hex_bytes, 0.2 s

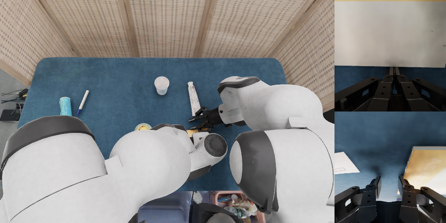R 141 840 245, -74 67 -9, 12 0 -99, 30. L 149 840 66, 1 100 -7, 99 0 12, 1. Camera 861, 2 94 35, 100 -2 0

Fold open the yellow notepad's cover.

7FF891800800800800A5E773803809800800800FFC
